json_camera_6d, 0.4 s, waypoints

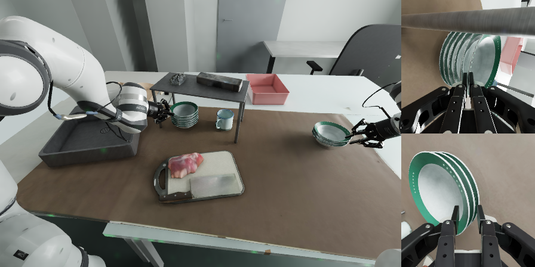R 687 27 785, -32 34 89, 50 85 -15, 29. L -153 -103 904, 62 7 78, 38 -90 -22, 6. Camera 623, -2 -76 -65
{"right": {"position": [0.687, 0.027, 0.785], "rotation": [0.807, -0.394, 0.440, 0.498, 0.854, -0.150], "gripper": 0.029}, "left": {"position": [-0.153, -0.103, 0.904], "rotation": [-0.681, -0.438, 0.587, 0.384, -0.896, -0.223], "gripper": 0.006}}

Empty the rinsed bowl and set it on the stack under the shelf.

{"right": {"position": [0.689, 0.027, 0.785], "rotation": [0.804, -0.399, 0.441, 0.502, 0.853, -0.143], "gripper": 0.030}, "left": {"position": [-0.154, -0.106, 0.906], "rotation": [-0.675, -0.458, 0.579, 0.392, -0.887, -0.245], "gripper": 0.000}}
